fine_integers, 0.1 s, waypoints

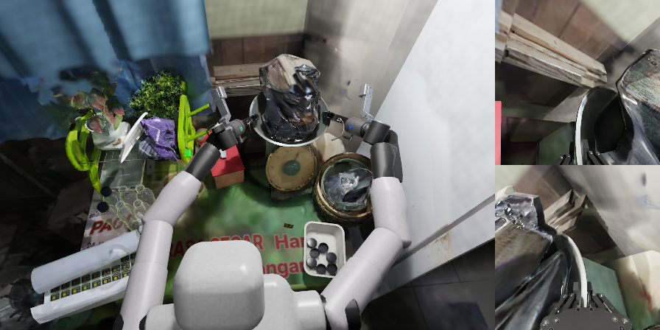R 707 -386 357, 78 37 -50, -1 -79 -61, 12. L 727 -106 352, 72 -48 -50, -10 -79 61, 14. Camera -83 -36 1239, 55 -3 -83, -8 -100 -2
70685,-38633,35740,-22820,3899,-10994,1199,72669,-10577,35192,22748,2232,10207,1379

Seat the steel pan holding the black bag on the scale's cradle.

70842,-38401,35501,-22803,3883,-10936,0,72999,-10524,35419,22703,2394,10267,0
